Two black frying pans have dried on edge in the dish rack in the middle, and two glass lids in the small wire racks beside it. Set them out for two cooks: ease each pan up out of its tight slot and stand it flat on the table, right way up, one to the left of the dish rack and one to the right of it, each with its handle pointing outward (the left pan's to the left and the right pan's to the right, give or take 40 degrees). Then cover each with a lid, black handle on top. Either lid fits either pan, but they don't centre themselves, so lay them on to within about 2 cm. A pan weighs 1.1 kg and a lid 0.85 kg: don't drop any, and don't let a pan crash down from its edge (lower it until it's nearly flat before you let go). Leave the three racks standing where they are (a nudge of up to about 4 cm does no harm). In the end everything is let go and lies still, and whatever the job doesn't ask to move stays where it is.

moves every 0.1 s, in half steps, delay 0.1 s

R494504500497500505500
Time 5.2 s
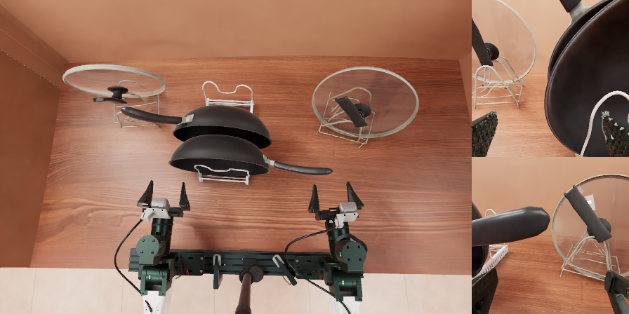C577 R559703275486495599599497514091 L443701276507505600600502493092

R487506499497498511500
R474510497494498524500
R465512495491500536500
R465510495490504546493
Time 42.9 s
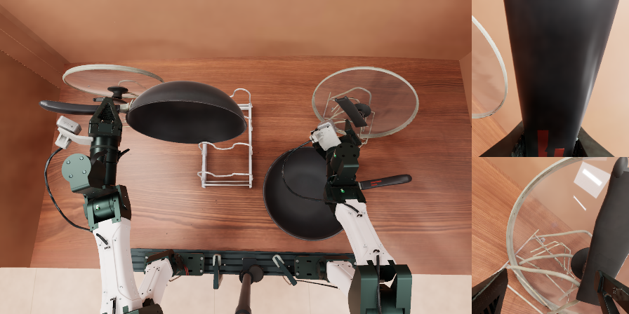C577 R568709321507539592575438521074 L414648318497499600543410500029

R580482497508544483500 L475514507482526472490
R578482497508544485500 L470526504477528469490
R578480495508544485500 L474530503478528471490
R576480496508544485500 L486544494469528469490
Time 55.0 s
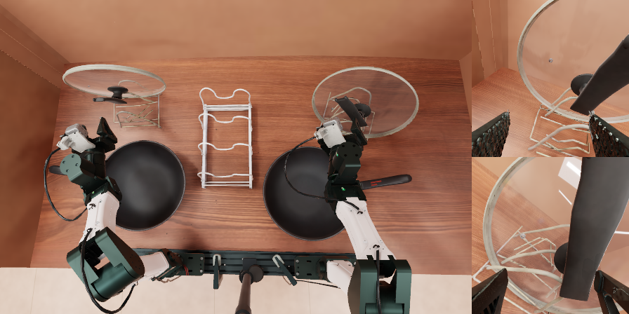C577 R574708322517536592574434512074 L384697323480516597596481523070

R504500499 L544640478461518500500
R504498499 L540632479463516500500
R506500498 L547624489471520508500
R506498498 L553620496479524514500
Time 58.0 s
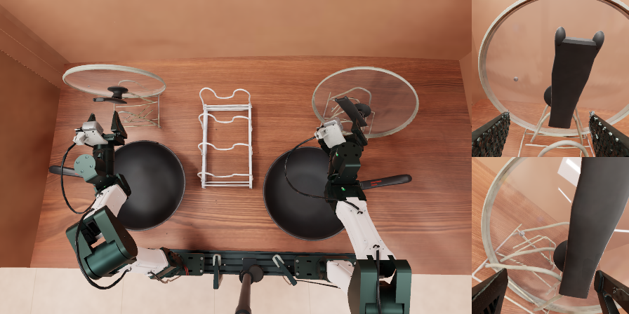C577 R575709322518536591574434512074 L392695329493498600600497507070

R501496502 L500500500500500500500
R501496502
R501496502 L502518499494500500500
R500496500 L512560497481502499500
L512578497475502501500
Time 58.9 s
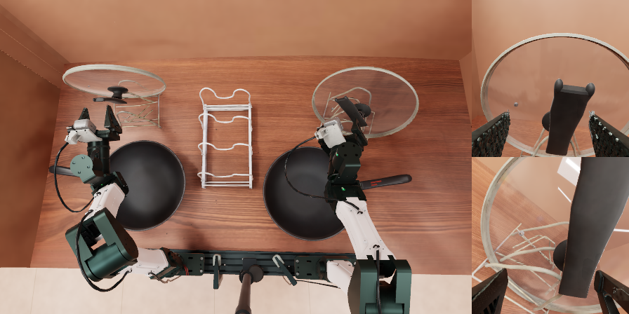C577 R575709322518536591574434512074 L391686329494488599600494506070

L512578497474502505500
L512578497474502505500
L512578497477502506500
L512578497477502506500
L512572497479502506500
L512572497479500506500
L512572497479500506500
L509572495477500506500
L507572494479500506500
L509572495479500506500
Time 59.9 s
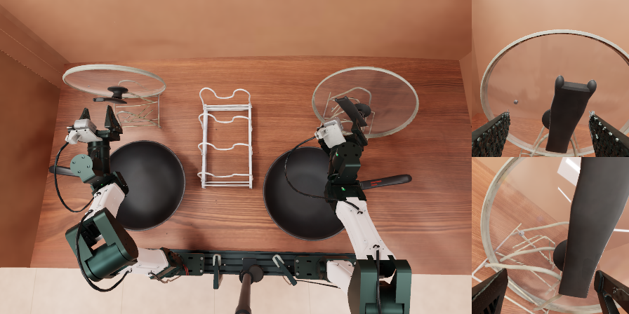C577 R575709322518536591574434512074 L391687329493489599600493506070

L509570495479500506500
L509570495479500508500
R522492521504504501500 L510572497481500507500
R544486540507510502500 L513574501481502507500
R543492542505508503500 L511576501481500507500
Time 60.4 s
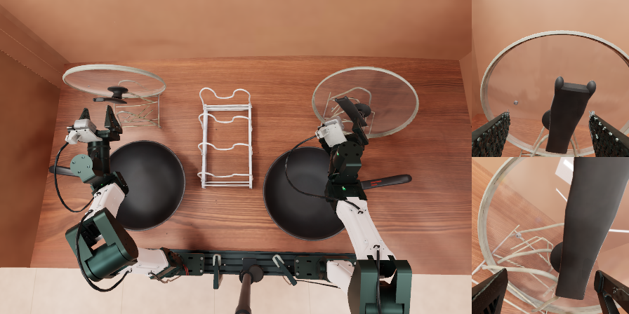C577 R576706323520534592574434509074 L391686329494488599600494506070

R533514539501508502500 L513586509481502507500
R524524541502508501500 L517594516483502507500
R519524538502508501500 L519606526483502505500
R517528531501508502500 L521608530485502504500
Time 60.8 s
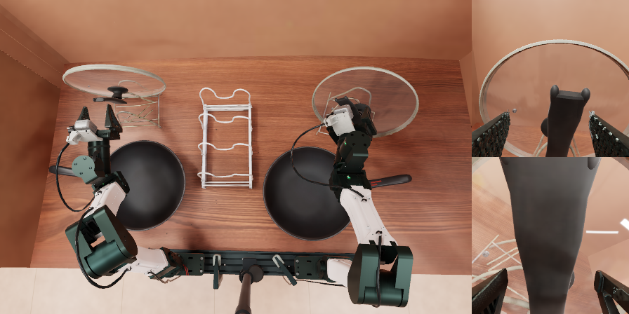C577 R581704330523530593575433503074 L392685330495483598600496505070

R514526515499508502485 L515598525482500503500
R512520507499506502485 L510592520482500503500
R510518499499504502460 L508582514480498503500
R508514498498504501460 L505582511478498502500
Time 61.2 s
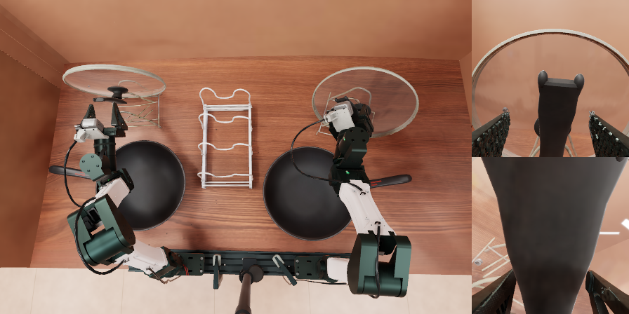C577 R582705333525529592574433501052 L394688332496480598600498503070

R510492499504506501460 L506584509478498502500
R513468501512506499467 L506584509478498502500
R515454502516508498467 L506584509478498502500
R515450502516508498467 L506584509478500502500
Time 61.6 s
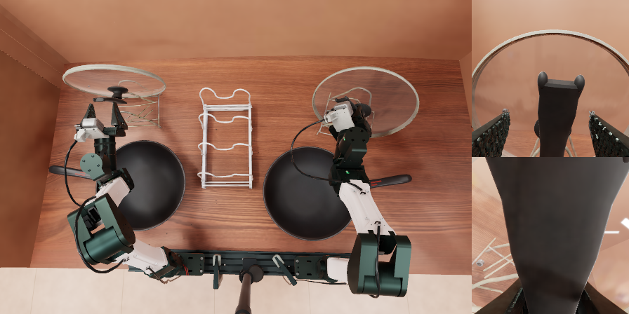C577 R582705333525529592575433501034 L394688333496479598600497503070

R515440502518508499490 L506584509478500502500
R517430502522508498490 L506584509478500502500
R517424502524508498490 L506584507478500502500
R517418502524508498490 L506582507478500502500
R518412504526508497490 L506584507476498502500
R518410504526508497490 L506584507476498502500
R518412504526508497490 L506582507476498502500
R518410504526508497490 L506582507476500502500
R518412504526508497490 L506582507478500504500
R518412504526508497490 L506580507478500504500
R518412504526508497490 L506582507478500504500
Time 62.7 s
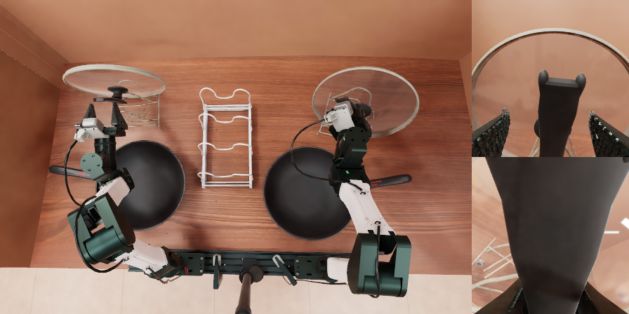C577 R582705333525529592575433501034 L394688333496480598600497503070

R518412504526508497490 L506582507476500504500
R518412504526508497490 L506582507476500502500
R517414502526508497490 L506582507476500502500
R513418503524506498490 L506582507478500502500
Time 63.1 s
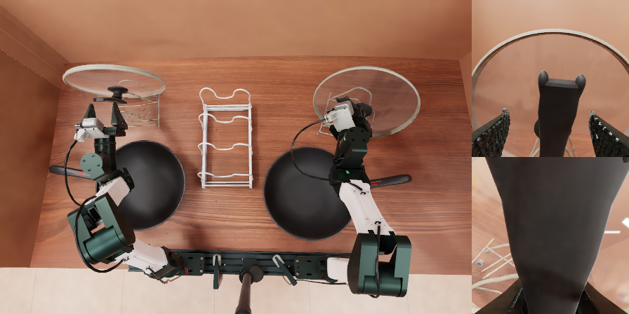C577 R583704333526528592574433499034 L394688333496480598600497503070

R505430503518504499490 L508580506478500504500
R497444505516500498490 L506582507478500504500
R493450504514498498490 L506582507478500504500
R493456504512498499490 L506582507478500504500
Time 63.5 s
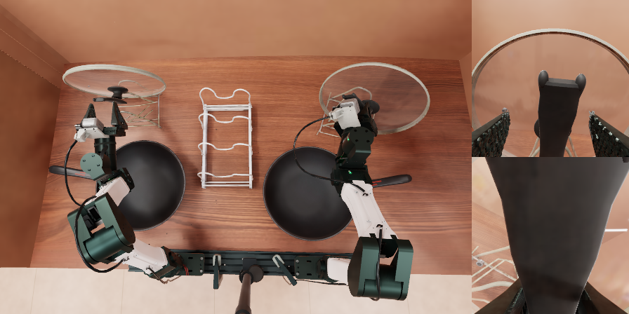C577 R586699333530523593574433493034 L394688333496479598600497503070

R493458504512496499490 L506582507476500504500
R493458504512496499490 L506582507476500502500
R493458504510496499490 L506582507476500502500
R493458504510496499490 L506582507478500502500
R491458505512496499490 L508580506478500504500
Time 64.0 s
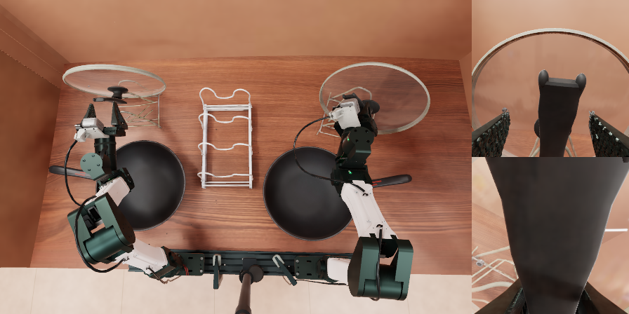C577 R586699333530523593574433493034 L394688333496480598600497503070

R493458504512496499490 L508582506478500504500
R493458504512496499490 L506582507478500504500
R493458504512496499490 L506582507476500504500
R493458504512496499490 L506584507476500502500
R493454504512498499490 L506582507476500502500
R493450504514498498490 L508582506476500502500
R493452504512498499490 L506582507478500504500
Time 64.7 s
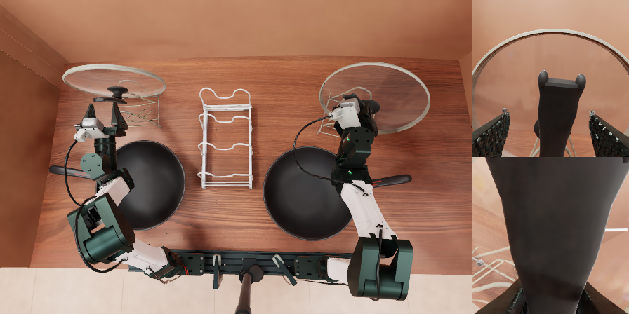C577 R586698333530522593574433492034 L394688333496480598600497503070

R493458504512498499490 L508582506478500504500
R493460504510498499490 L508582506478500504500
R493464504510498499490 L506584507476498502500
R493464504510498499490 L506584507476500502500
